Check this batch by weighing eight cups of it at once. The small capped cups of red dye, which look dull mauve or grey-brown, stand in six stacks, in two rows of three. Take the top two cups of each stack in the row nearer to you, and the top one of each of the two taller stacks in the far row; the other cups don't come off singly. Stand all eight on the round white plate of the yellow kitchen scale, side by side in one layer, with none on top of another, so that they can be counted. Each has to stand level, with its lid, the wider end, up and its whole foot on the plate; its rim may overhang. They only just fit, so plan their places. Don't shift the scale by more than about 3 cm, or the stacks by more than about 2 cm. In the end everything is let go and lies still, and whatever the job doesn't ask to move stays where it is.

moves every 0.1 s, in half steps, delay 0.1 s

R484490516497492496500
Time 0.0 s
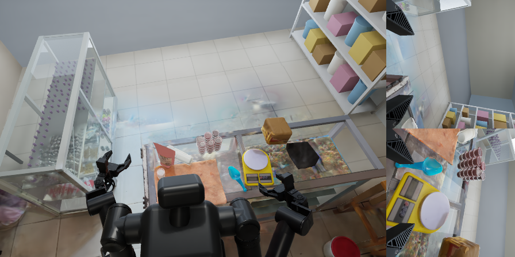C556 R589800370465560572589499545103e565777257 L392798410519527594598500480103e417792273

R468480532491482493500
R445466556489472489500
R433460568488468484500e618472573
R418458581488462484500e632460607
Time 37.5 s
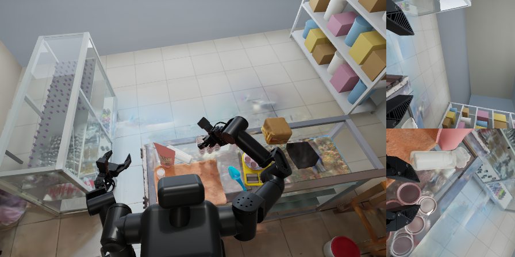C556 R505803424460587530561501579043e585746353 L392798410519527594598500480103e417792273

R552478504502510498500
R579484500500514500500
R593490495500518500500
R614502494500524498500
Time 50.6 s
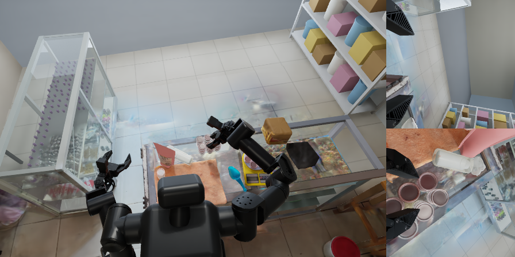C556 R517804427454587519537499593059e589750347 L392798410519527594598500480103e417792273

hold
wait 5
R500508500
R500516500
R502522500
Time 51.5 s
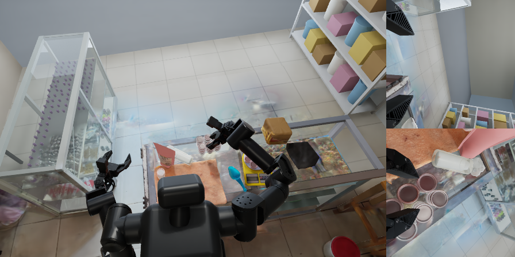C556 R516806426453587518537500593059e589751347 L392798410519527594598500480103e417792273

R502524500
R502522500
R500520498
R502516498
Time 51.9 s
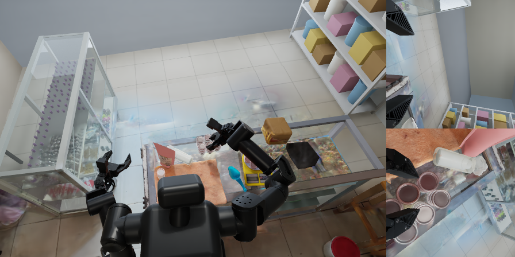C556 R516809426453586519537500593059e588752346 L392798410519527594598500480103e417792273

R502512500
R502506500500500500481
R500504500500500500481
R500502500500500500486
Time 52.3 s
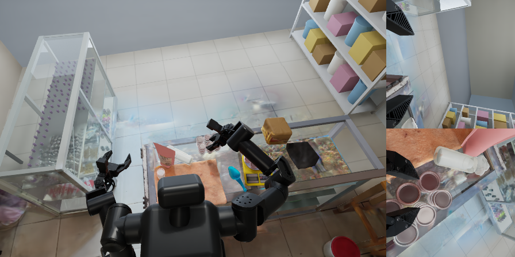C556 R516810426453586518537500593050e588752346 L392798410519527594598500480103e417792273

R500502500500500500495
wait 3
R502498500500500500506
R502494500
R500486500
R500478500
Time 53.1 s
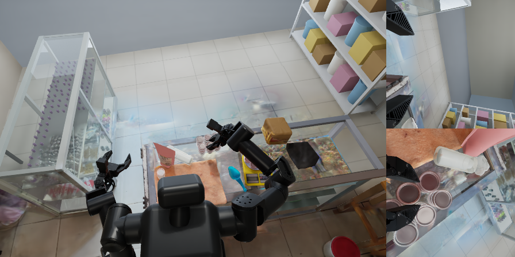C556 R516810426453587518537500593043e589752346 L392798410519527594598500480103e417792273

R520474498500502500500
R544476499500506500500
R575482497502512498500
R588490493500514500500
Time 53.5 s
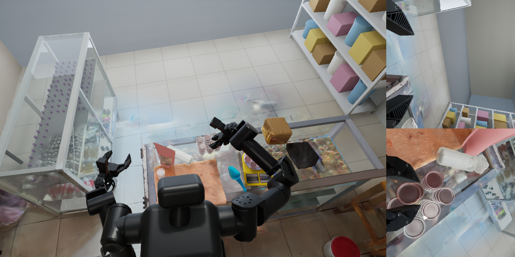C556 R522806426454587520540500592043e592750344 L392798410519527594598500480103e417792273

R606496491500516500500
R616500490500518500500
R628506488500520498500e544488435
R634510488500520498500e540486434
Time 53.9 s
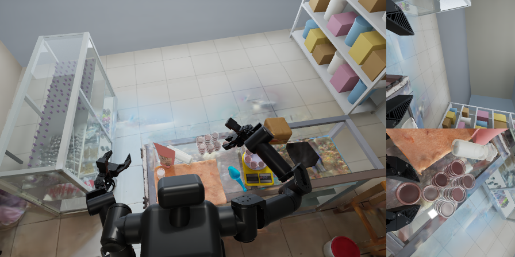C556 R543805424456586525550500587043e601746333 L392798410519527594598500480103e417792273

R635518484498520500500
R639520485498522500500
R635518486498522498500
R628518488498520498500
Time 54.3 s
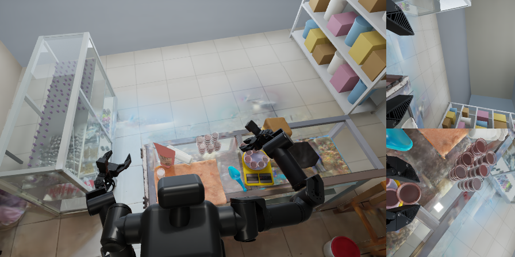C556 R569808422460586531562500579043e609741322 L392798410519527594598500480103e417792273

R612514488498516498500
R604512489498516498500
R582508492500512500500e506494481
R565506492500510500500e504500486
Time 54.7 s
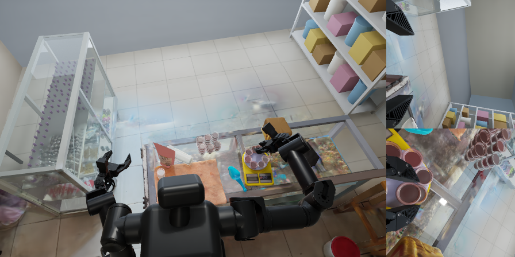C556 R591810421464587535570500571043e612735316 L392798410519527594598500480103e417792273

R531504494
R510502497
hold
hold
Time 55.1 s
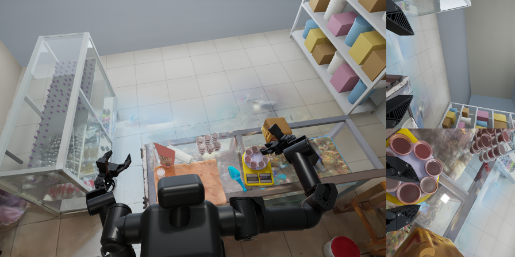C556 R597811420466587536573500569043e612736315 L392798410519527594598500480103e417792273

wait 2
R500506500
R500516500
R500524500
R500528500
R500524500
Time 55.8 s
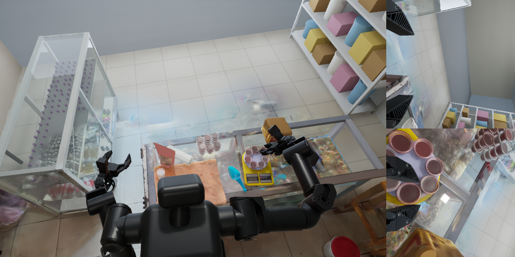C556 R597814420465587536573500569043e612737315 L392798410519527594598500480103e417792273

R498520500
R498512500
R498508498
R498506498
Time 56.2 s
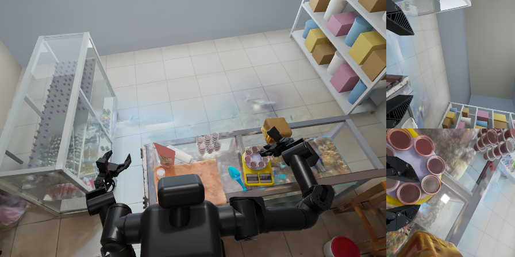C556 R597818420465587536573500569043e611740315 L392798410519527594598500480103e417792273

R496504498
R496500500
hold
hold
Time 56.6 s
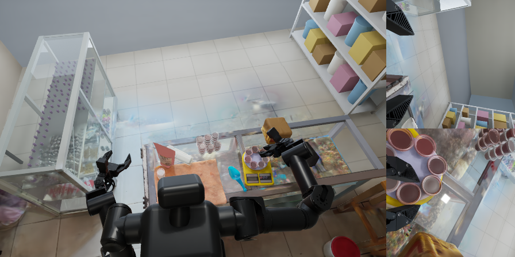C556 R597819419466587536573500569043e611740315 L392798410519527594598500480103e417792273

hold
R498498500500500500533
R498498500500500500533
R500498500500500500526
R502496500500500500510
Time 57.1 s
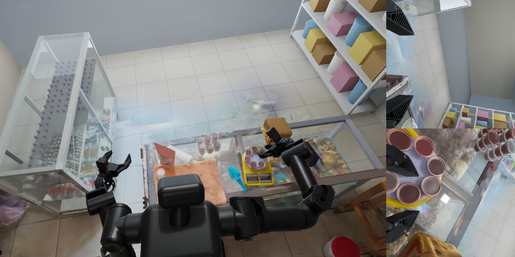C556 R596818419465586536573500569069e611739315 L392798410519527594598500480103e417792273

R500486500
R500476500
R480460502
R458450501
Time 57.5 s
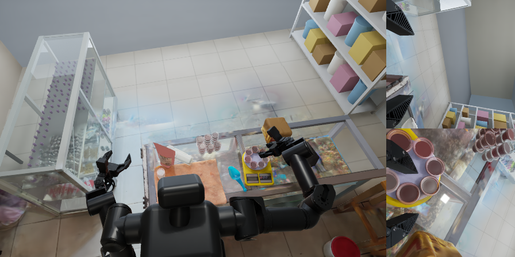C556 R596815419465586536573500569075e612738315 L392798410519527594598500480103e417792273

R433450506
R419456506500496498500
R396466509502494500500
R384474512502494502500
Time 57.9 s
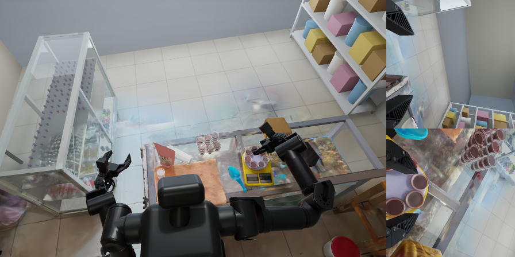C556 R583807420466587536573500569075e611737317 L392798410519527594598500480103e417792273

R370486510502494502495
R365488514504494500495e455566551
R360492511502494502492e446568560
R353492512502494502494
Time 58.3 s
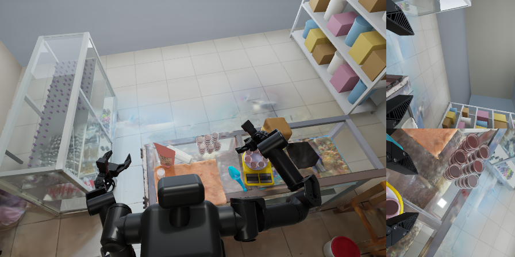C556 R558805421466587535571500570071e605747325 L392798410519527594598500480103e417792273

R357490513502494502492
R359490513502492502494
R368492512502494500493
R374492511502494500495
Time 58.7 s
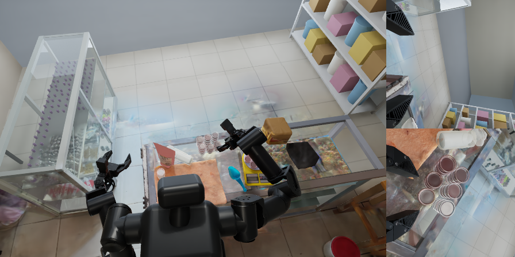C556 R531805423464587534569500573063e591757338 L392798410519527594598500480103e417792273

R392492509502496502495
R410492511
R429496507500498500500
R441496507
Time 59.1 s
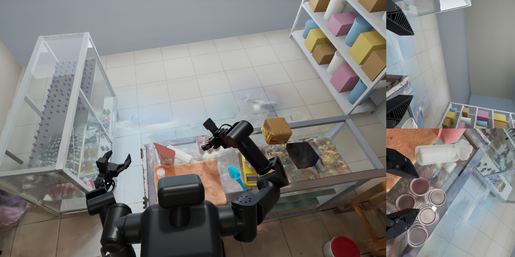C556 R508804424463587533567500574058e581758349 L392798410519527594598500480103e417792273

R469498506
R488500503
hold
hold
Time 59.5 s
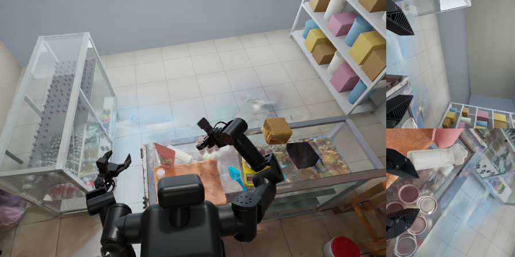C556 R505804424463587533567500574058e577757352 L392798410519527594598500480103e417792273

hold
R500508502
R500516502
R502522498
R502526496e523482497
R502524498e524476499
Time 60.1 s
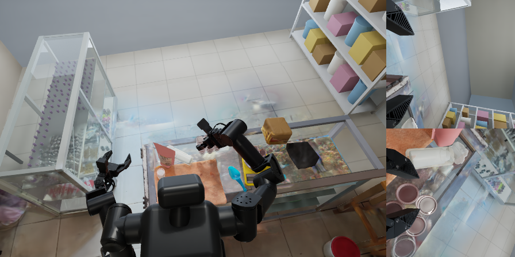C556 R504807425462586533567501575058e578757351 L392798410519527594598500480103e417792273

R510520503
R504510500
R502508498
R502506500500500500481e512484501
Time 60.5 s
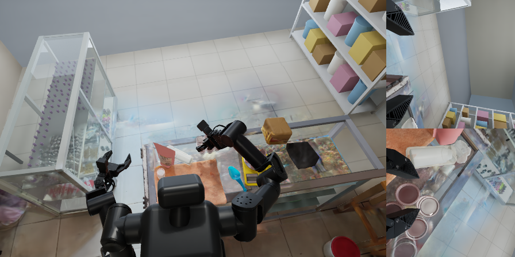C556 R504810425463587533567500574058e581754351 L392798410519527594598500480103e417792273

R502504498500498500481e512484501
R508502503500500498486
R502500502500500498495
hold
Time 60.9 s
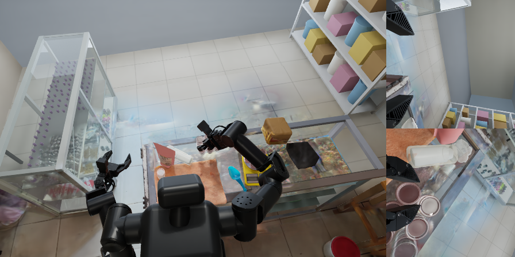C556 R505811425463587533566500575043e582753351 L392798410519527594598500480103e417792273

hold
hold
R500496498500500500507
R500492498
R500484500
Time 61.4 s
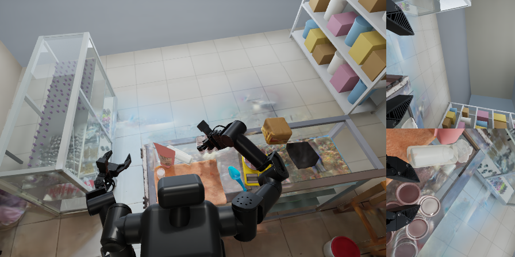C556 R505811425463587533566500575043e582752351 L392798410519527594598500480103e417792273

R500480502e511472507
R520476498e531464498
R551480498502504498500
R574484491
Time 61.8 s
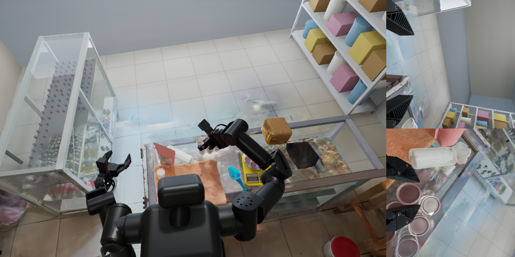C556 R507807424463587533567500575043e586748351 L392798410519527594598500480103e417792273

R586490486500504500500
R611498485500508498500
R619500482500508498500
R632508478500508498500
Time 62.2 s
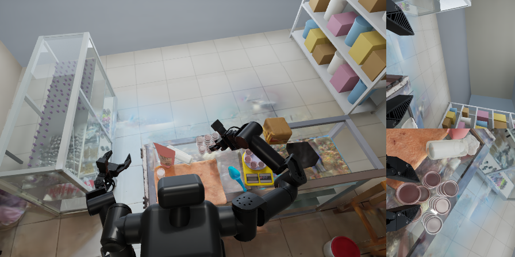C556 R528805421464587534570501572043e599741339 L392798410519527594598500480103e417792273

R636512476500508498500
R638518473500508498500
R638518473500508498500
R635522470498508498500
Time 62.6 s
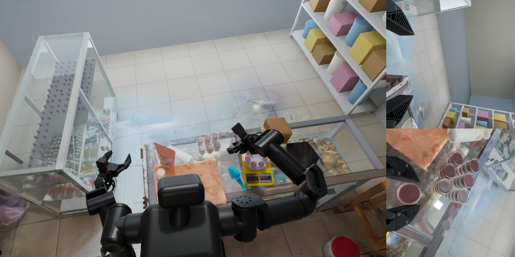C556 R551806418465586537573500569043e610731325 L392798410519527594598500480103e417792273

R630522472496508498500
R618518474496508498500
R607516479498508498500
R585512482
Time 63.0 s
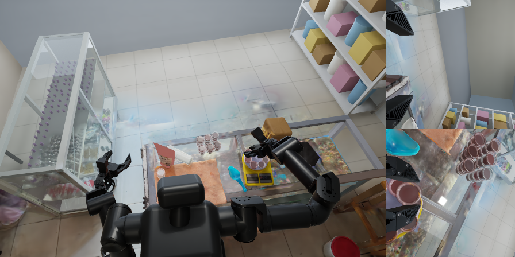C556 R575809413467586538576500565043e615721314 L392798410519527594598500480103e417792273

R568510484
R535506492
R515504496
hold
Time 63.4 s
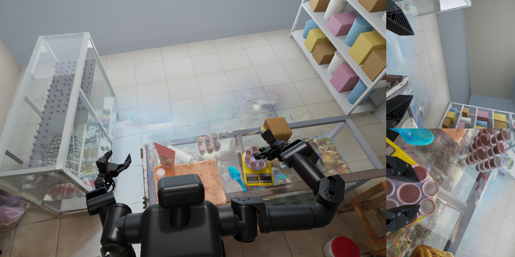C556 R586810411468586539577500564043e615717311 L392798410519527594598500480103e417792273

hold
R500508498
R500516498
R500522500
R500524500
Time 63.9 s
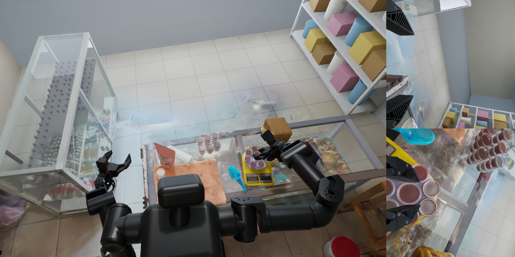C556 R586812411468586539577500564043e615717311 L392798410519527594598500480103e417792273

R500522500
R500520500
R500514500
R500510500
